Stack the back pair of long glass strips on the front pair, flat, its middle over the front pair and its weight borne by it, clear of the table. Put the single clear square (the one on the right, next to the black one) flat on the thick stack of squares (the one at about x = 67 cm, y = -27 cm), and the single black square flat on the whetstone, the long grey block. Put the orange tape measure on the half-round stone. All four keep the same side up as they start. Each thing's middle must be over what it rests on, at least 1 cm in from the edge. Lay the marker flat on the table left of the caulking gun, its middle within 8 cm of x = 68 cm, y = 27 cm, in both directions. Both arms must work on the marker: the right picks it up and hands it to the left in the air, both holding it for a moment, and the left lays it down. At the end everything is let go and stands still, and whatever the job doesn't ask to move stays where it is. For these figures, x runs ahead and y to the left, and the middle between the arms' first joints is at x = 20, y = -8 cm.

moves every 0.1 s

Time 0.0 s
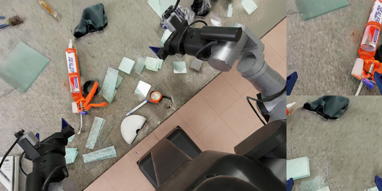C582 R511654333433558546557502582104e608626263 L409657245457560567585501553103e470650157

R500507486498495497500
R500514473496491494500
R501515473497491494500
R500514472497490494494
R500516468496489493494
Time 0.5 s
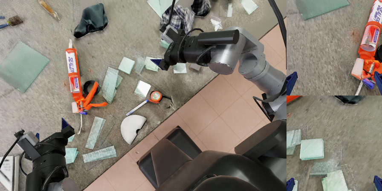C582 R511660320432566532544502590100e610623264 L409657245457560567585501553103e470650157

R500514474497491494500
R501514473497490493500
R501516469497488492500
R499511477498491494500
R499512476499490493493
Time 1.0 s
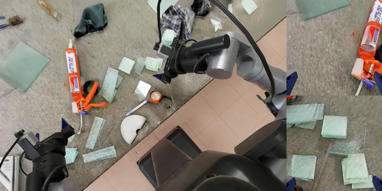C582 R511668307437576517528502596097e610620266 L409657245457560567585501553103e470650157

R500514470499487491493
R500510479498491494500
R499509481499490494500
R501513475499487491500
R501515470499485489494
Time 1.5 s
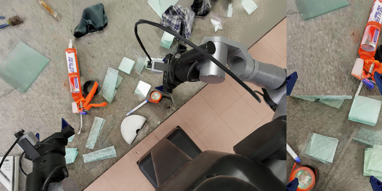C582 R512675294447585502508502600091e607619272 L409657245457560567585501553103e470650157

R500513472500484489494
R499513475501484489493
R500513478502485490500
R500513481502485490495
R500513483502485490500
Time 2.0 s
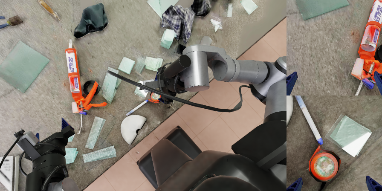C582 R512682282466594492480501598081e597620279 L409657245457560567585501553103e470650157

R499507491501491494500
R499507492502492494500
R500510492503490493500
R499508492502491495500
R500507496502492495500
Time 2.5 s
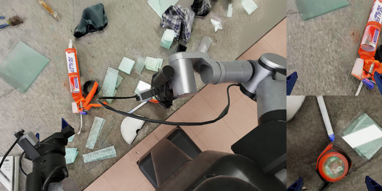C582 R512686278477597491464500593080e589622282 L409657245457560567585501553103e470650157

R500507497503491494500e485494511
R500507498503492495500e485492512
R500505500502494496500
R500505500501495497500
R500506500501495497500
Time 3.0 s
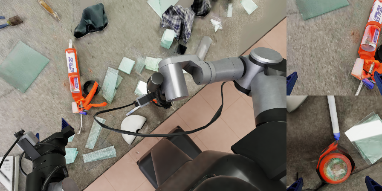C582 R512689277486599492453500588080e583620286 L409657245457560567585501553103e470650157

R501507500502496497500
R500504500e496494505
Re498493505
hold
hold
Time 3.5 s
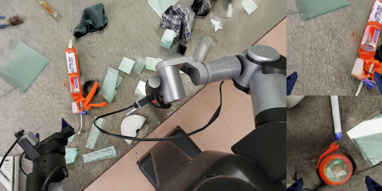C582 R513690277488599493451500587080e582620287 L409657245457560567585501553103e470650157

hold
R500515502500507500500
R501529503500514500500
R503531499499511500500
R501525499499506500500
R500514499500503500460
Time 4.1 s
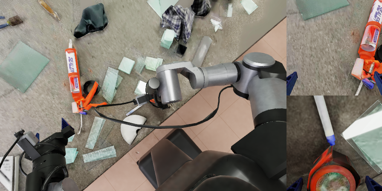C582 R513702278487599495465500594073e582624283 L409657245457560567585501553103e470650157

R501505499500501499460
R500500498500500500460
R500500498499500500460
R500500499499500500460
R500500499500500500460
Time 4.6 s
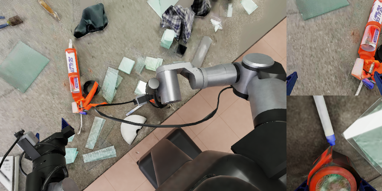C582 R513702278487599495465500594060e582624283 L409657245457560567585501553103e470650157

R500493499
R500486500
R498475501
R498468501
R497478501
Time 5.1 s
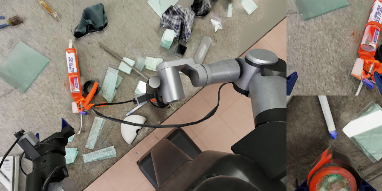C582 R513693277487599495466500594060e582622285 L409657245457560567585501553103e470650157

R498492501
hold
hold
R490499489
R480499478500501500490
R475499473
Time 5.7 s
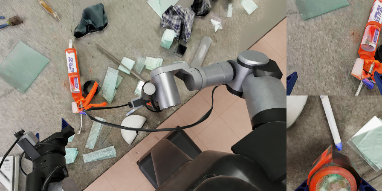C582 R508692272487599495467500594060e576624285 L409657245457560567585501553103e470650157

R477499475500502500490e472503502
R476500475500503500490e469501502
R475500473500502501490
R484500483
R484499483500502500490e477498501
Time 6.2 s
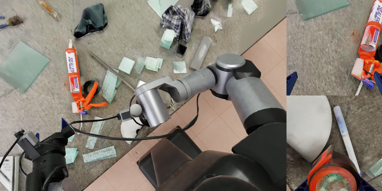C582 R498692260487599496472500596060e563626283 L409657245457560567585501553103e470650157

R479499479501505499490e469497500
R476499474500503500490
R478500476500504500490
R478500478500505500490
R485500484500503501490e478492500
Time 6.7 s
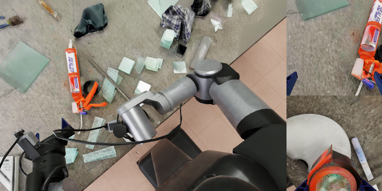C582 R487692248486599496480501598060e548627280 L409657245457560567585501553103e470650157

R489502488501503500490e481488504
R489503490501503500490
R488502488
R492505493500502500490
R494507494e490494501
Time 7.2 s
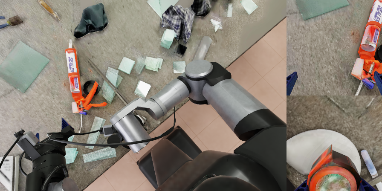C582 R482694243486599497485501599060e542625279 L409657245457560567585501553103e470650157

R495507495e491492503
R496505498
R498506499
R498506498
R499507499
